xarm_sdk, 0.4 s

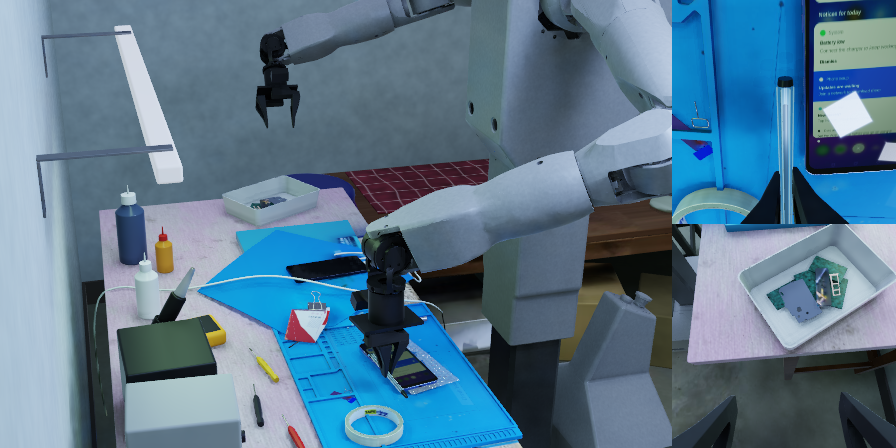R 452 -553 161, 5 69 -73, 100 -6 0, 63. L 473 467 48, -1 6 -100, -99 -13 0, 7. Camera 885 1792 888, -22 -89 -39, -97 24 0
right.set_servo_cartesian([451.9, -553.3, 161.2, 179.8, -43.4, 86.4])
right.set_gripper_position(598)
left.set_servo_cartesian([473.4, 467.0, 48.4, 179.8, 3.3, -82.3])
left.set_gripper_position(69)

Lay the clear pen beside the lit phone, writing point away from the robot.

right.set_servo_cartesian([452.0, -553.6, 161.3, 179.8, -43.4, 86.4])
right.set_gripper_position(607)
left.set_servo_cartesian([447.9, 484.7, 53.8, 179.8, 3.3, -110.9])
left.set_gripper_position(0)
